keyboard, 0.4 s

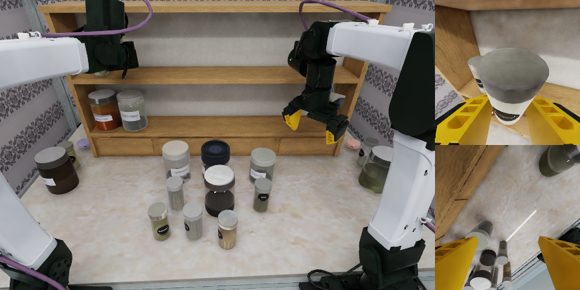R 245 343 559, 12 99 8, 67 -2 -74, 93. L -268 180 681, -30 25 92, 95 -2 31, 43. Camera 530, 0 57 82, 100 0 0

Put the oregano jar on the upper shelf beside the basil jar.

R> a48 f4 s40 i9 q14 l3 x26 L> a2 f25 w27 k3 j1 x43
